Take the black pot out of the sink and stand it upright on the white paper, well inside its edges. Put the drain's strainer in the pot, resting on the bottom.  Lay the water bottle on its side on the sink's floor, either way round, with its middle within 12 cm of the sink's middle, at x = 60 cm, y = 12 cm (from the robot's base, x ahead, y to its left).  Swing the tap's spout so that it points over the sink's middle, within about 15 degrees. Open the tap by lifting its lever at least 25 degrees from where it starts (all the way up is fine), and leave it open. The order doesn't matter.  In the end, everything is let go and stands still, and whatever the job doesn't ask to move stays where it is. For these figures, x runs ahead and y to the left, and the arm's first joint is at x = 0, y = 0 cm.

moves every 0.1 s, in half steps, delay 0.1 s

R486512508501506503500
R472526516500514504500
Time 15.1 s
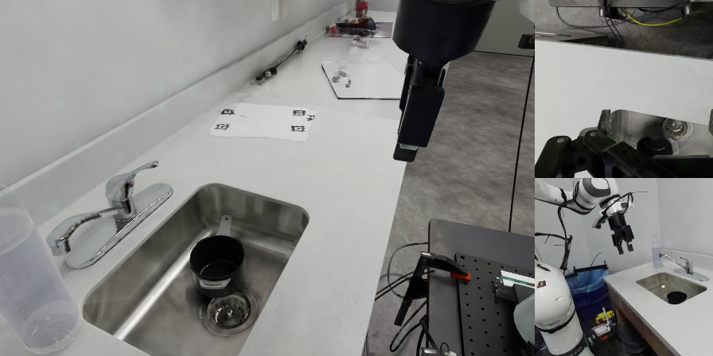C535 R542550341508597523468525409088e654480313

R445550531499526509493
R423570546499536513493
R400594558500548516488
R385608568500556516494
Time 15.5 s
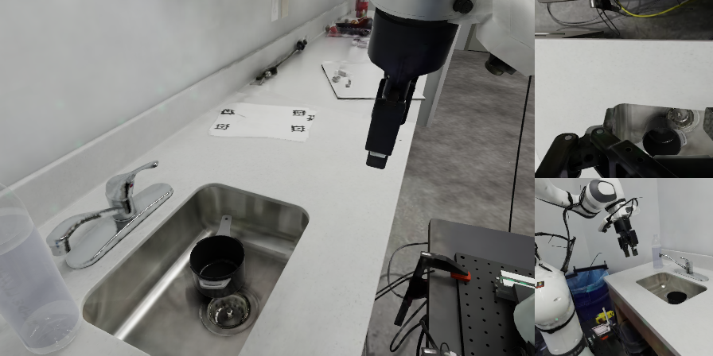C535 R535557345506597522456522413080e649478313

R376616572499560518489
R370618573499560518494
R365616575499562518487
R360612572499562518492
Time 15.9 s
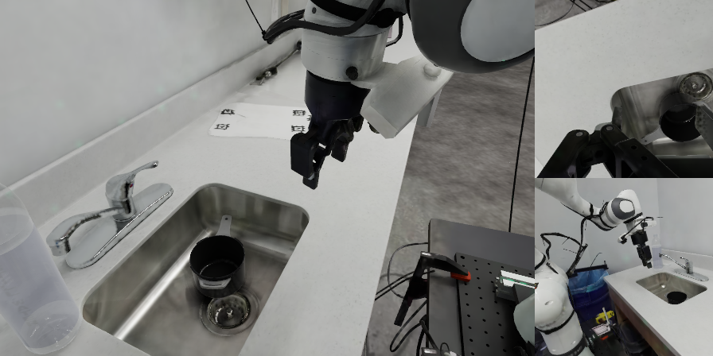C535 R519574355502598520431516429068e630473318

R355612571498562520487
R353612572498562520494
R360622567498558520490
R367630562496554519495
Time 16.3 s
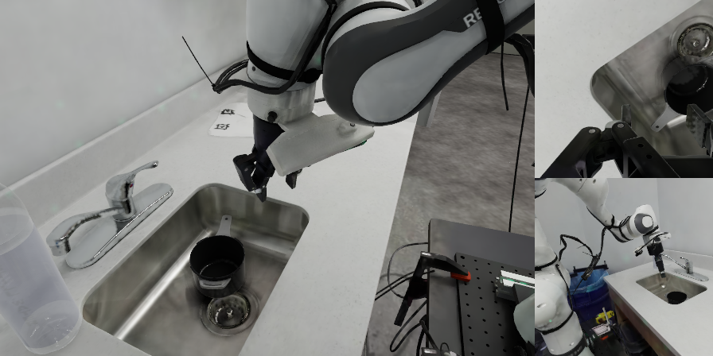C535 R502590366498598520412508453054e608474331

R395632546497540514495
R420630535497530510500
R447606525499518506500
R463580516500512504500
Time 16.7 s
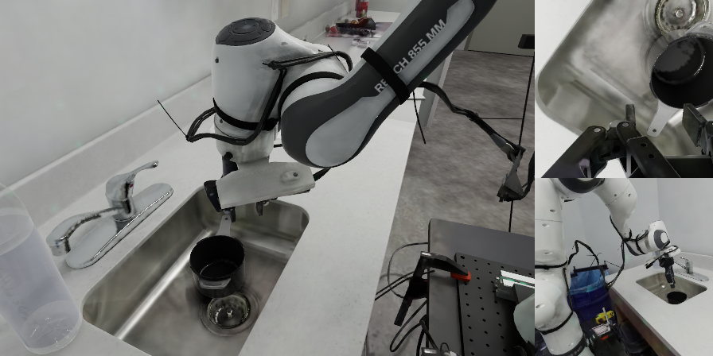C535 R490610372496598519404502471048e590481346

R472542509502506504500
R478514506502504504500
R483496506504504505500
R484490507505502503500
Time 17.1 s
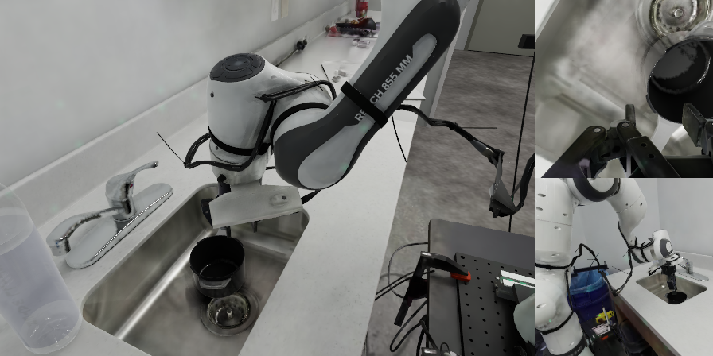C535 R487619373496598518404501473048e584485350

R488490509505502503500
R491492508
R493494508
R497496505
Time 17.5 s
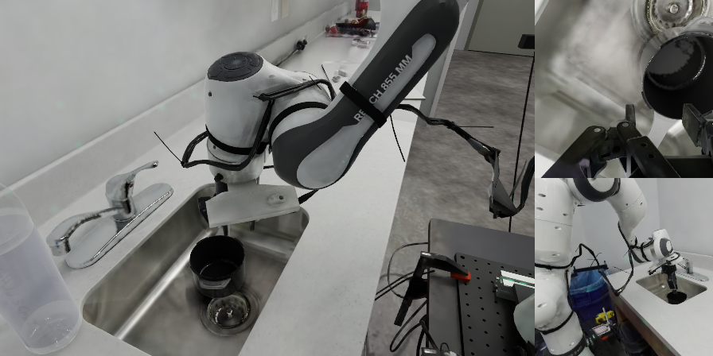C535 R486618373495598519403500474048e583485350

hold
hold
hold
hold
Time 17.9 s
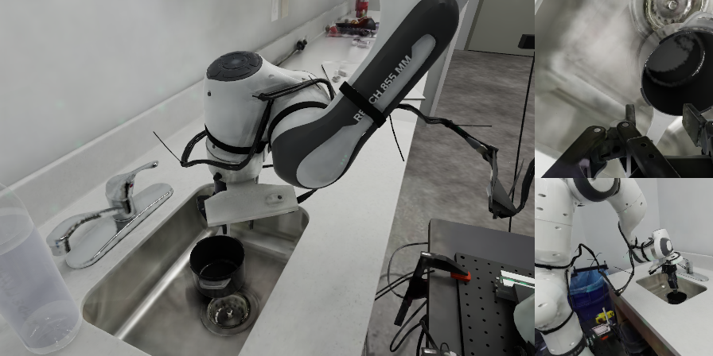C535 R485618374495598520403500474048e583486350

R502518501
R503536502
R503562502
R506582501
R504588500
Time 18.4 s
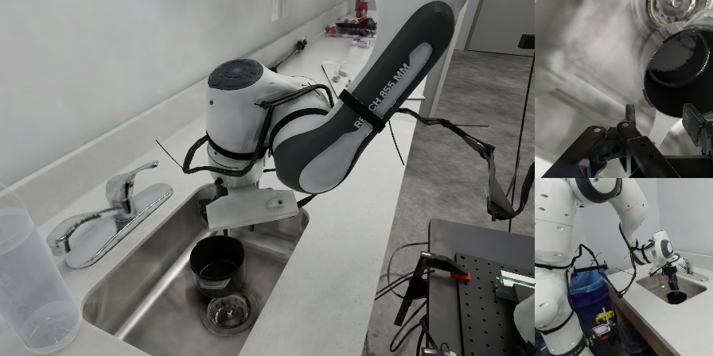C535 R486622375495598521403501474048e581487351

R504584498
R499576497
R495568497
R492560498
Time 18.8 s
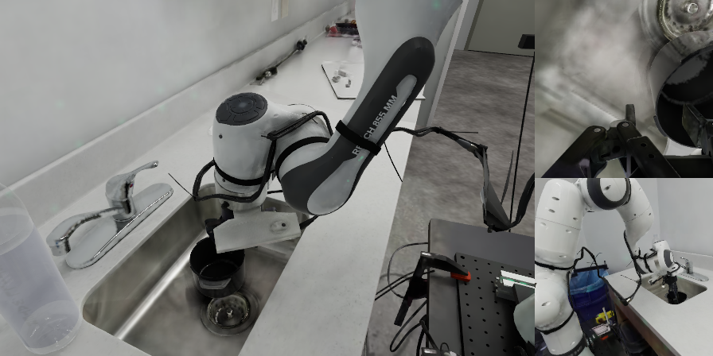C535 R487633375495598521403501474048e576492353

R489556498
R489540498
R491524499
R491512499
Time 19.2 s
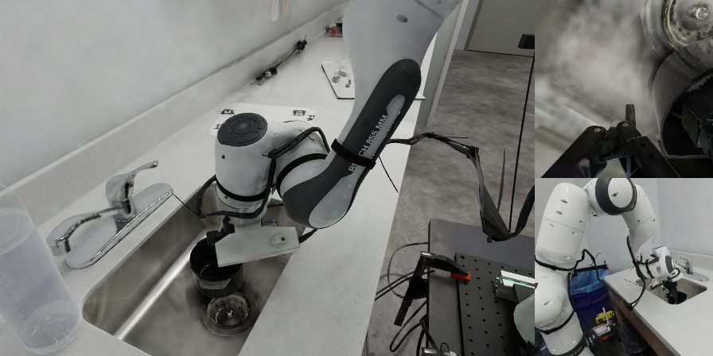C535 R487640374496598521403501474048e572495355

R493506500
R493504500
R496506500
R497506498
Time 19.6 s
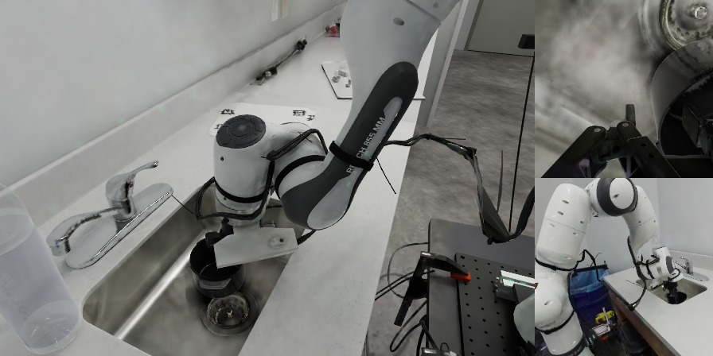C535 R487641375495598520403501474048e572496355

R498506499
R498504499
hold
hold
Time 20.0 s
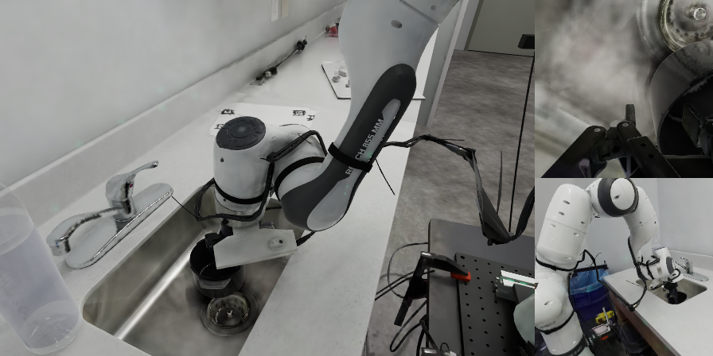C535 R486641374495598520403500474048e571496355

hold
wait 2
R500498500500500500460
R500498500500500500460
R500498500500500500460
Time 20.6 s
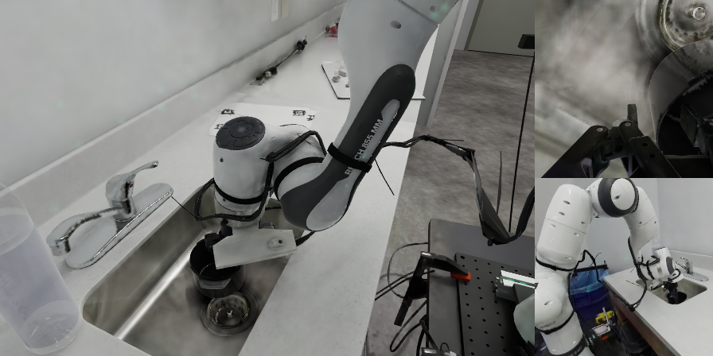C535 R486641374495598520403500474040e571496355

R503498499500500500464
R503500499500500500473
R503500499500500500483
R503500499500500500491
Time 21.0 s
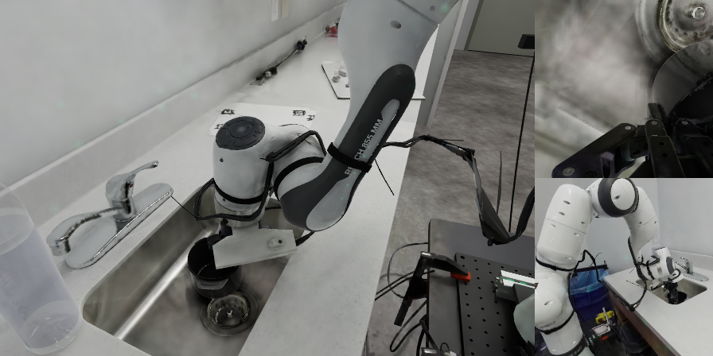C535 R486641374495598520403500474007e571496355

R504500500500500500493
R504500500500500500493
R504500500500500500493
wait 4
R503480499
R504460498
R505420496
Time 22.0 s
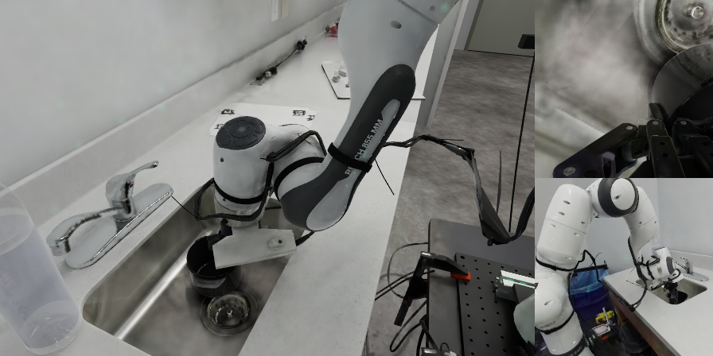C535 R486641375494598520403500474006e572496355

R508382491
R512340484
R518314480
R524304479499496495493
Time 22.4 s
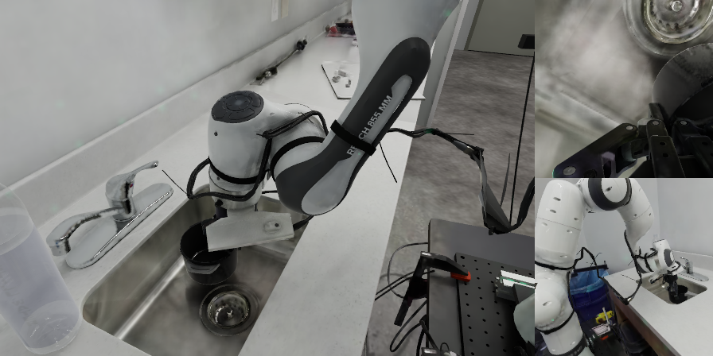C535 R484628374493598520403498476006e578490352

R528304479499496495493
R532332500499494495493
R535360520499494495493
R540406562498494496493
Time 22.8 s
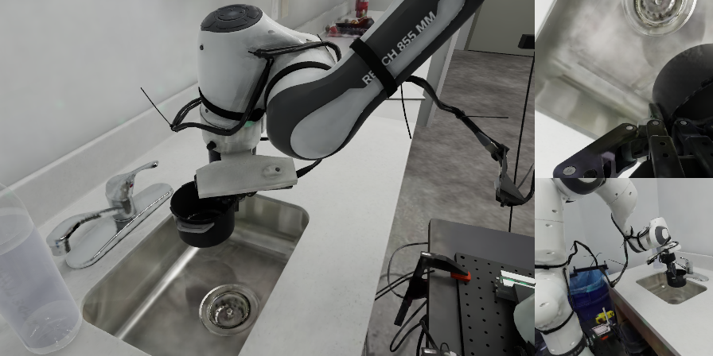C535 R485601373493597522403499477006e591480344

R541442597496494495493
R543472631494494494493
R541488653493494496493
R535494661493494496493
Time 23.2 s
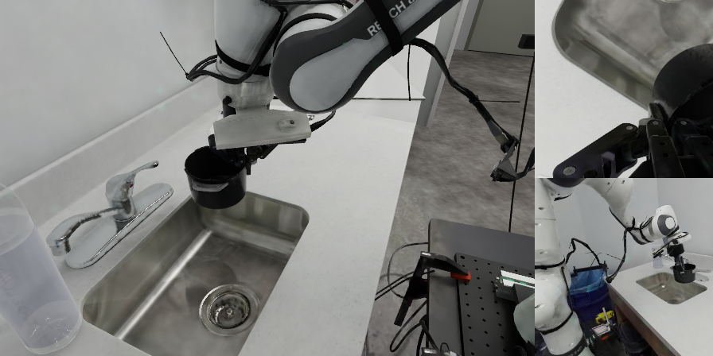C535 R491592389495597523403500477006e597477343

R524494664494494499493
R513496662493494500493
R506498662492492502493
R502500665492492502493
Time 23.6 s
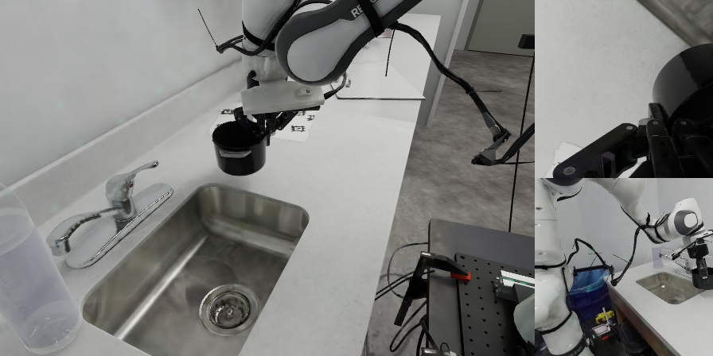C535 R500591418497597523403502478006e597479350

R500502668494492503493
R499502670494492503493
R500502673494492503493
R500502673492492502493
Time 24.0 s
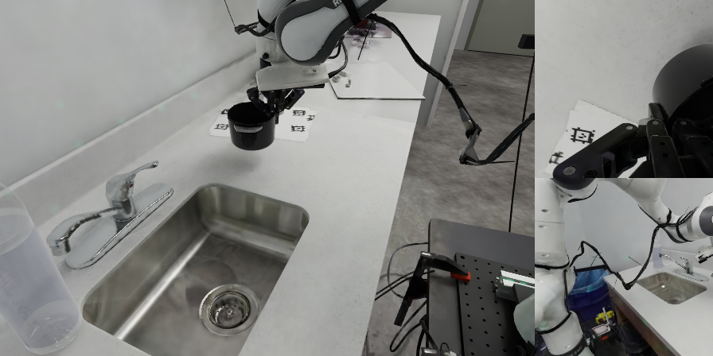C535 R504591440496597523403502477006e595483359

R500502673493494500493
R498502656493494500493
R494504639493492500493
R488504606492492502493
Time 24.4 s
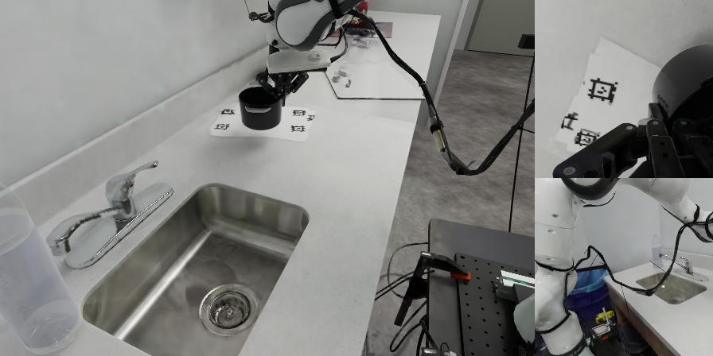C535 R509591465496597524403502478006e592490370

R484502581492492502493
R479500548492492502493
R477498524492492502493
R479496509492492502493
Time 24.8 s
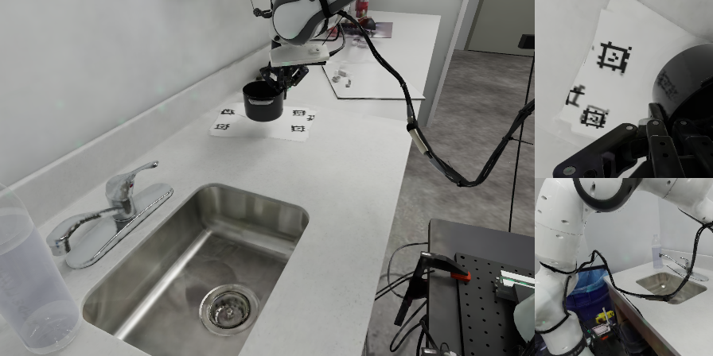C535 R510592478497597524403502477006e589496377

R481496501492494502493
R483496497492494502493
R485496498494494503493
R488498497496496502493
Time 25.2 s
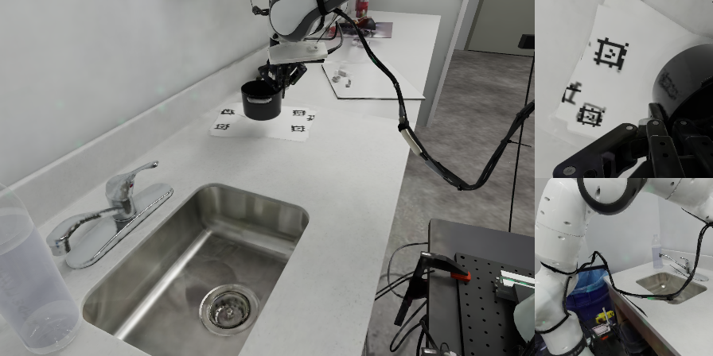C535 R508591478496598521403501476006e588497378

R494502499
hold
hold
hold
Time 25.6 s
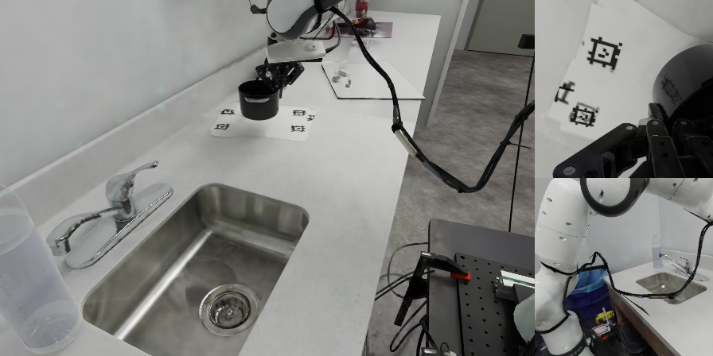C535 R507591478495598520403500474006e588498378

hold
hold
hold
hold
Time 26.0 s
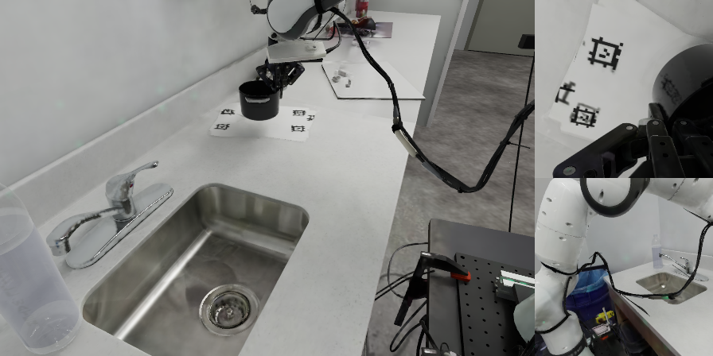C535 R507591478495598520403500475006e588498379

hold
R504502516
R509506533
R514514561
R517522583
R512536583
R507546573
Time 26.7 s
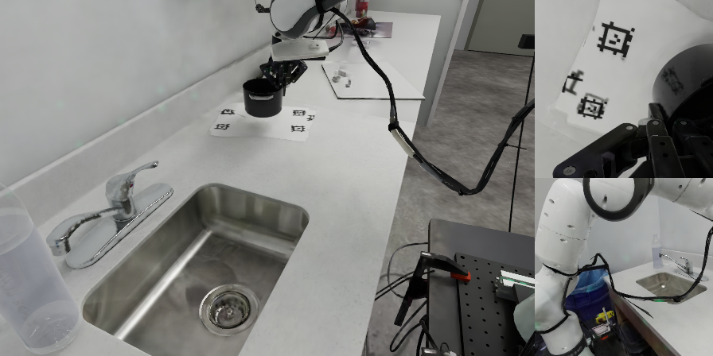C535 R510592485494598520403500475006e588501382

R497554549
R493556528
R489548515
R490538510
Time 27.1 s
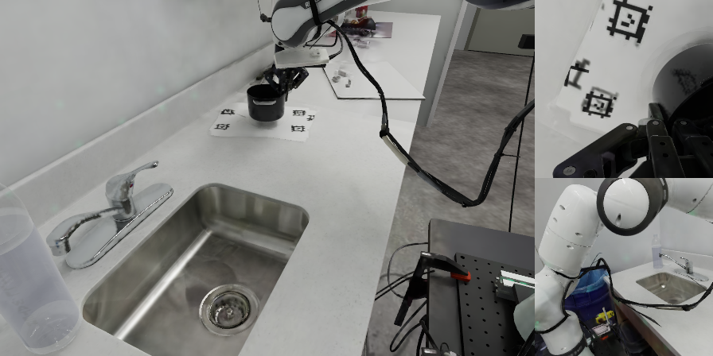C535 R512601491495598518403500475006e587508387

R490522510
R491510511
R491502511
R491500511
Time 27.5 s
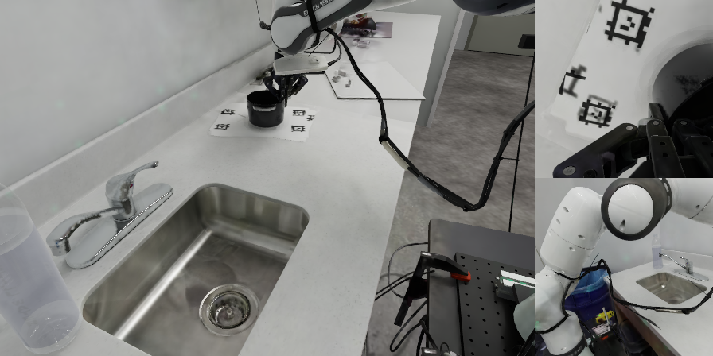C535 R512603492495598518403500475006e586510388

R492502509
R492504509
R493504508
R496504507
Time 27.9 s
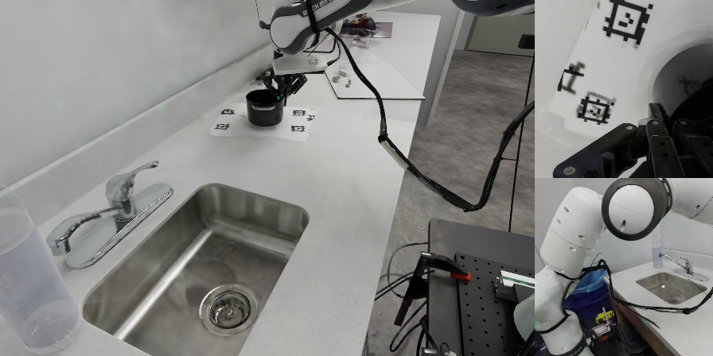C535 R511603492495598519403500475006e586510388

R498502503
hold
R502500501500500500533
R502498501498500499533
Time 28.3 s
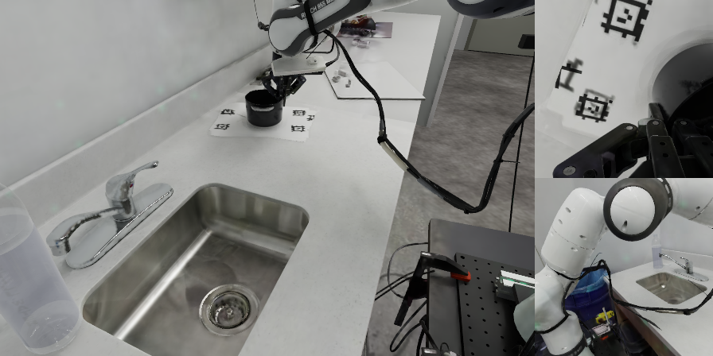C535 R510603493495598520403500474007e585511388

R502498501498500499531
R501498498498500499522
R502478497498500499514
R503458495498500499505
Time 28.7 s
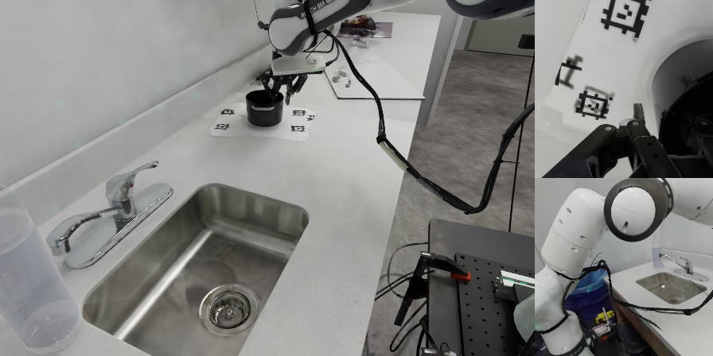C535 R510603494494598521403500475039e585511388

R502432485
R503412474497496498500
R498420439496490495500
R493438408492486493500
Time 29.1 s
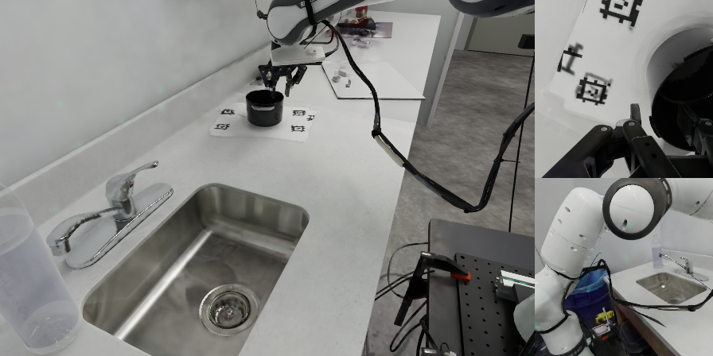C535 R509594494494597521404500473039e585508386

R485468365491478492500
R483492329489474491500
R485506305489470491500
R488508292490466490500
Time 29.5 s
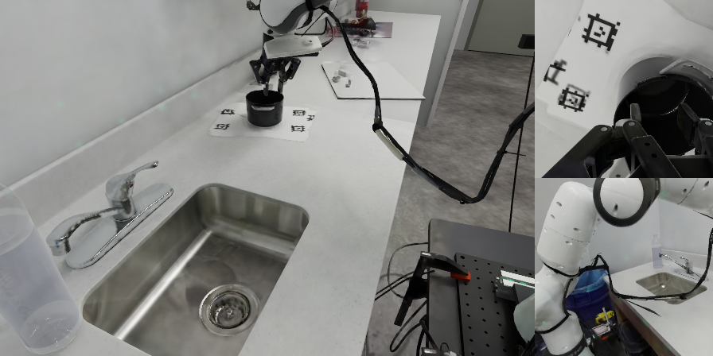C535 R502591477494598517407501462039e586501380

R491506290492466491500
R495504292493464492500
R497504296493464492495
R499504297495464493495
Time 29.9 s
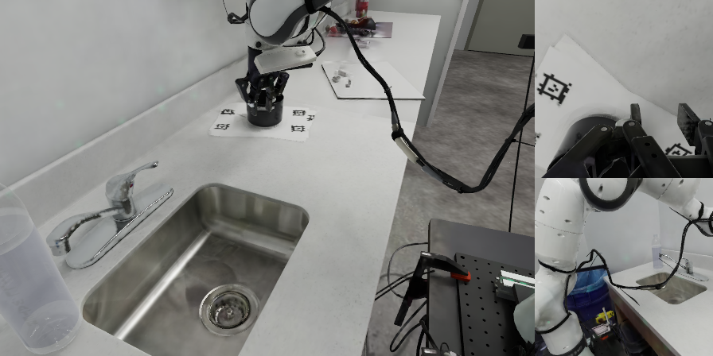C535 R495593452495599511414502448039e587494371

R499506301495466493500
R498506303495466493500
R497506305495466493500
R496506306495464493500
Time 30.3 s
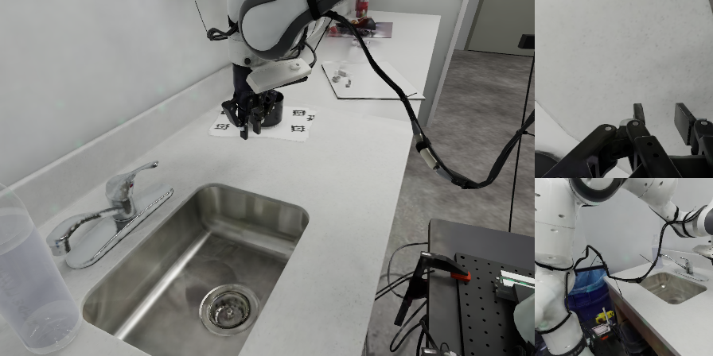C535 R490595424497600506425502434034e588488362

R494506310495464493500
R495506312495464493500
R495506315495466493500
R496506318496466491500
